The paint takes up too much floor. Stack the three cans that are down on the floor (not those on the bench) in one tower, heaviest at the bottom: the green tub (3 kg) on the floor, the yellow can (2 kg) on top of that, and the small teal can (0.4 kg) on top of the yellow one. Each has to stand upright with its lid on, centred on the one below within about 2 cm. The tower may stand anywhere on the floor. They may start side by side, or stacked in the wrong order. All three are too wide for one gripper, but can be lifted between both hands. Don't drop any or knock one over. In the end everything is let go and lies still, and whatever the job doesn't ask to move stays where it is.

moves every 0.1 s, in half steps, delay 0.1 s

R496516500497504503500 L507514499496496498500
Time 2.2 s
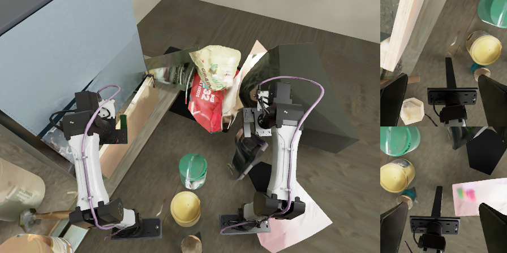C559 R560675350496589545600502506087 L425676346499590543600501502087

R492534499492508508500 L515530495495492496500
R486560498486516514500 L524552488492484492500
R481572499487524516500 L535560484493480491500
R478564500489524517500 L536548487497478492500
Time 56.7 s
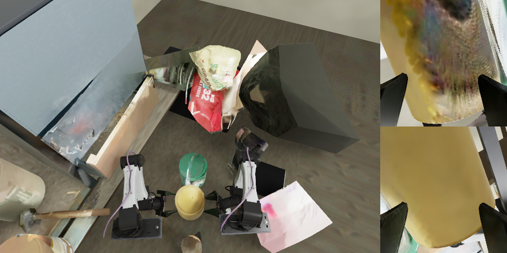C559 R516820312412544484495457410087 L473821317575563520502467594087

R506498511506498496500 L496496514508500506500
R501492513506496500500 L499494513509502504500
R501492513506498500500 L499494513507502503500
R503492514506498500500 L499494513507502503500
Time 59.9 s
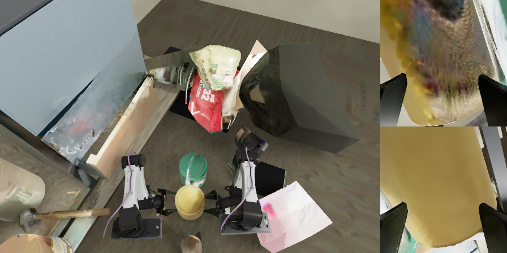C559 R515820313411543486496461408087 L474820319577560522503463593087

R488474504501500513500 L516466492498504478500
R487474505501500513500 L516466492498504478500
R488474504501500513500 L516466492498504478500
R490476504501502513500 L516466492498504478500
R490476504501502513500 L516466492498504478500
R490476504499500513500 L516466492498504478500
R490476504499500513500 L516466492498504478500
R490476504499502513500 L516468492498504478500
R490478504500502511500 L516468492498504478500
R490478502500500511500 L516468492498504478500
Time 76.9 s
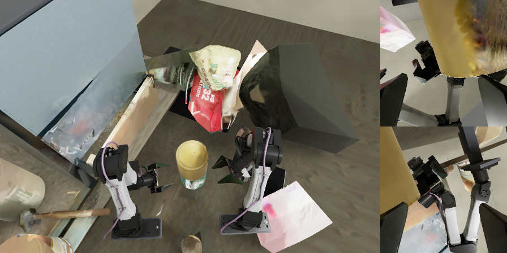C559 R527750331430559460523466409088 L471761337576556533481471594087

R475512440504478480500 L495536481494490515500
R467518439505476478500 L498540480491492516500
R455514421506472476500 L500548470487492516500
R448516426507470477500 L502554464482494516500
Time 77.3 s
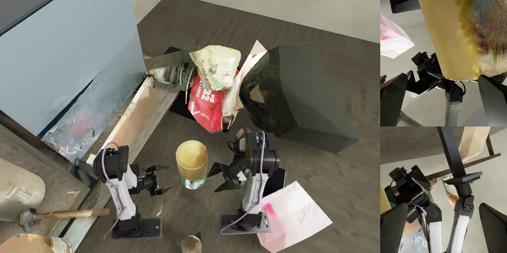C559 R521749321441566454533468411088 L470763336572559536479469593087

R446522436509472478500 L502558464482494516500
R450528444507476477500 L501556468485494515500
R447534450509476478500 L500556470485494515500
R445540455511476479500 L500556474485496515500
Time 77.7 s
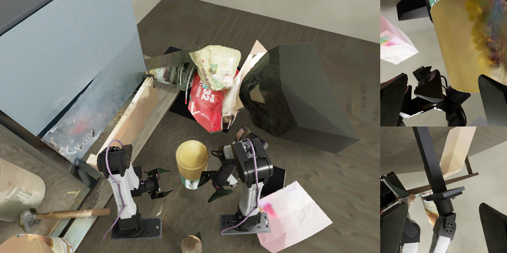C559 R511750311455573448547470417088 L471768333570564533480473594087

R449542461512478481500 L500552474485496515500
R452550458514478482500 L498556473485496515500
R458558456517478481500 L497558475487496516500
R462560456516478483500 L497556475488496514500
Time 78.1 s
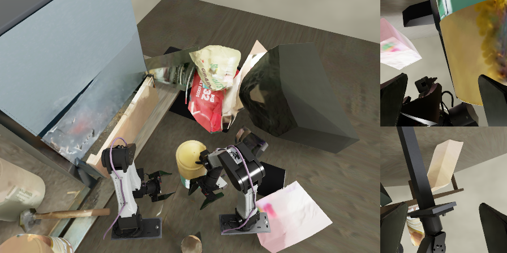C559 R501754303468578447559472424088 L471773330567568530481477595087

R473568452518478484495 L497556481489498515500
R483578447518478484495 L495556485489498515500
R492584442516478483495 L494556482489498515500
R499588441517478485495 L494558478488498514500
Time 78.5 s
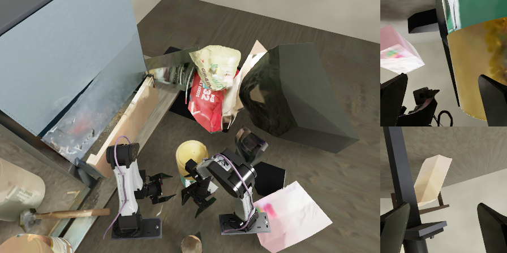C559 R495760294480584449569476432083 L472779329565571527482480596087

R502588444520478489500 L496558474488498514500
R506588444522476490500 L496558474488498514500
R509588443521476491500 L496558474488500514500
R512588444523476492500 L493558475488498514500
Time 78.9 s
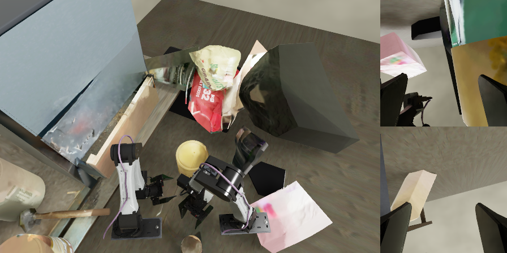C559 R494769283491588453579477442079 L472785328564573525483482597087

R517586444522476494500 L494560474488498514500
R519586445524474495495 L493560469487500516500
R521584446525474497495 L494560467487500516500
R521580450524476499495 L493558469488500514500
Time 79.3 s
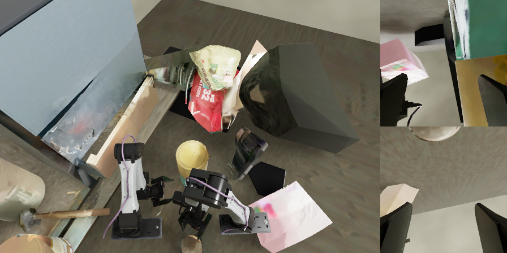C559 R496779272500591459587480455076 L472791328562575522484485598087

R523580451524476499495 L492562466488500514500
R522580453526474500500 L492564466487500516500
R522574457525478502500 L492558466488500514500
R519572456524476504500 L493560465488502514500
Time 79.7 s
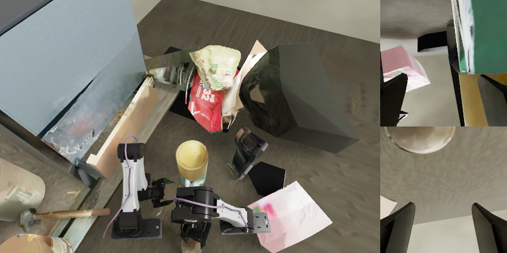C559 R500789261507594467594482470070 L472797326560578519485487598087

R514574456526474504500 L492564462487502516500
R512566466524478504500 L492560462488502514500
R502566464526476506500 L492562458487502516500
R498568462529474508500 L490566457485502515500
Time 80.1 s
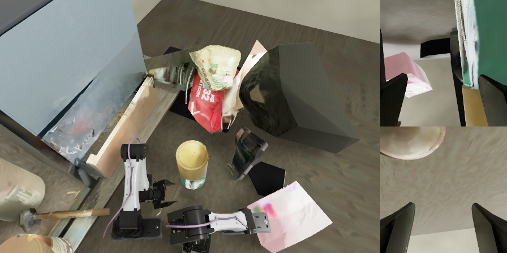C559 R503796252512596476598485486070 L471803326559579517486489598087

R501562472526480506500 L489558459488502514500
R506566470528476505500 L489560454487502516500
R506570474530474506500 L489566450487502516500
R504582474538468507500 L489576448484504517500
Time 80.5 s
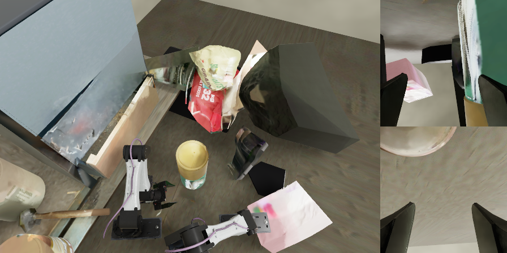C559 R502803243511599487599489501070 L471809325557581515487491599087

R514586476542464504500 L488580445484504517500
R520592500549468503500 L488578445484504517500
R523598523555472503500 L487580438482504518500
R523602549558478507500 L487578434482506518500
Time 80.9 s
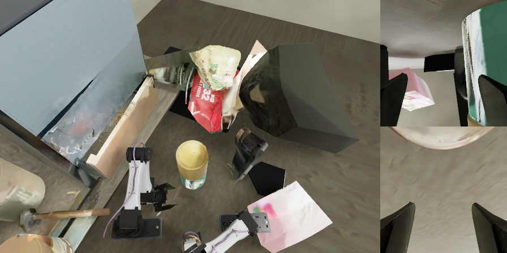C559 R499814233506600501598494520070 L471819324555583513488493599087

R523596564556482506500 L487572434482506518500
R521580569550488506500 L487560434482504516500
R516566570544492508500 L487552434480504516500
R513556566540494508500 L487546434481504514500
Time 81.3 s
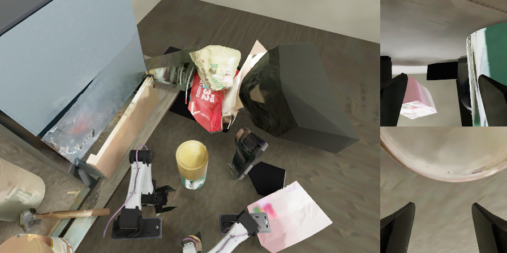C559 R499826235502598520596493528070 L471826322553584511489494599087

R515550563536494507500 L487542438483504515500
R517546559533496505500 L486538436483504515500
R519540558531496504500 L487536434481504514500
R521534552527498503500 L488534436482504512500
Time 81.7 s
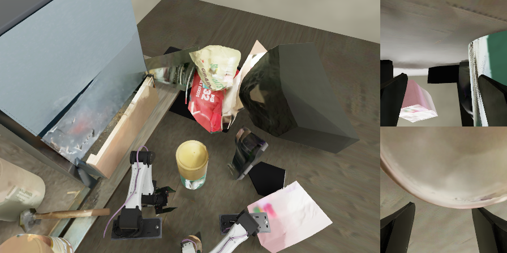C559 R497831238498596529595493530070 L470829322552585510489494599087

R522532550524498504500 L488534436484502513500
R522532550524498504500 L488532436484502513500
R521534552524496504500 L488532436484502513500
R522534550525496502500 L487530443484502513500
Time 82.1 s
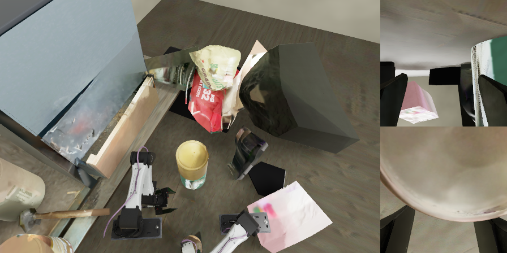C559 R497834239496594533595494530070 L470830320552585509490496599087

R525530549523496501500 L488528445486502514500
R524524547522498500500 L489526443484502513500
R524520547521498502500 L488526441484502513500
R524520547519498501500 L488524441484502513500
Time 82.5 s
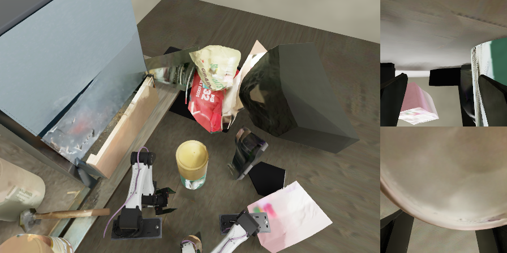C559 R497835240495594535595493530070 L470831321551585509490495599087

R526520548519498501500 L488524441484502513500
R526520548519498501500 L489520448485502509500
R522518542517498501500 L492512466491500507500
R514510530513498501500 L494504482494500504500
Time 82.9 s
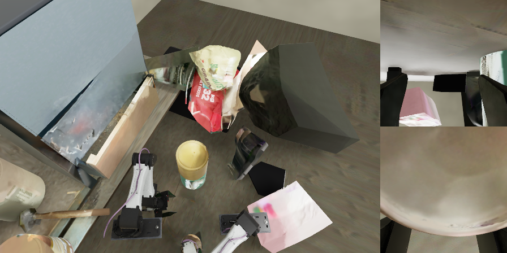C559 R499837243495592539595492531070 L469834315548588504491500600087

R505502515507500503500 L498500490
R499500508 L499498493
R500500504 L500496494
R502500505 L500496494
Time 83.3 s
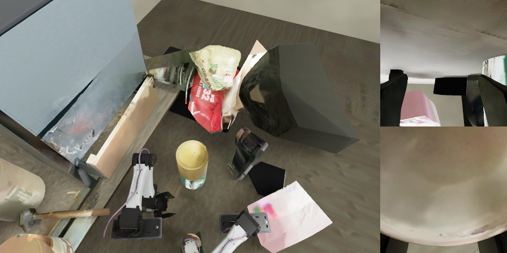C559 R499838245494591542595492530070 L468834314546589503491501600087

L502496496
hold
hold
hold
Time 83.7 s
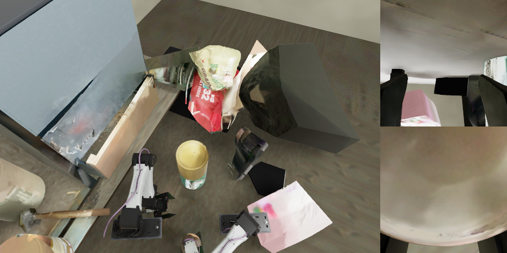C559 R499838245494590542595492530070 L468834313546589502491502600087

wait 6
R498500504
R498500510500504500500
R496500524501508503500
R496500540501510503500
R500500552506512502500
R501498559508514501500
R502498564508514501500
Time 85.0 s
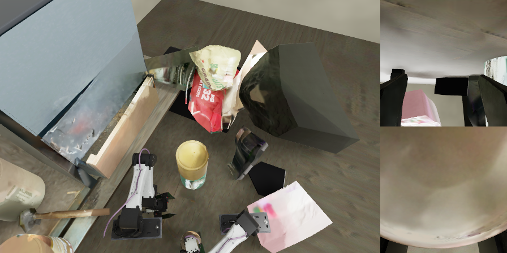C559 R499838250495589544596493527070 L468834313546589502491502600087

R504498569507516503500
R501500576507520505500
R498500582506522507500
R495500580505520509500
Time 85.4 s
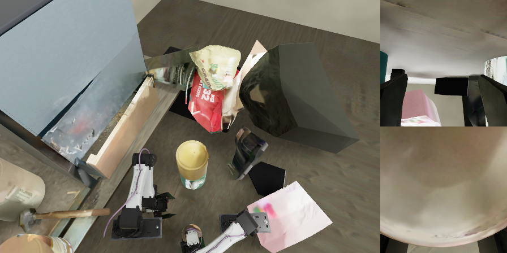C559 R499837260497588548598494517070 L468834313546589502491502600087

R493500579502518510500
R492500577501514509500
R490502576500510511500
R488502575494506508500
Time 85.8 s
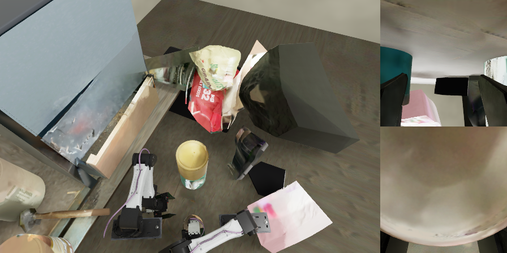C559 R499837272500587550600498505070 L468834313546589502491502600087

R486502574490502509500
R483502573487498505500
R477502571485496505500
R475502565487494505500
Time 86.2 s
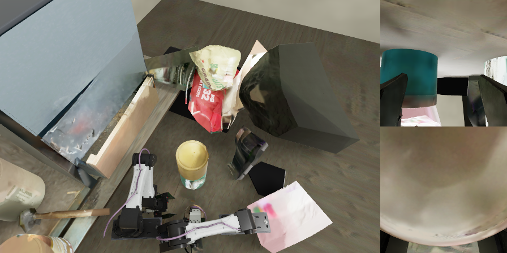C559 R499837286502588548600499498070 L468834313546589502491502600087

R473502565490492504500
R476500564494492504500
R476500562497492503500
R476500542498492504500
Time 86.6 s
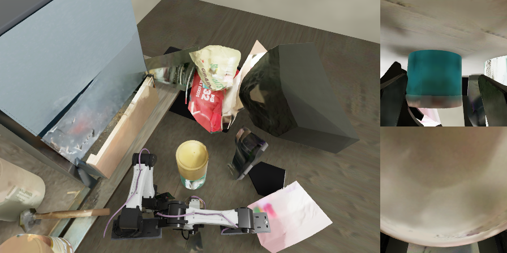C559 R498837298504589546600498496070 L468834313547588502491502600087

R474500541500492504500
R470498540502492505500
R469498539503494508500
R472500532501496507500
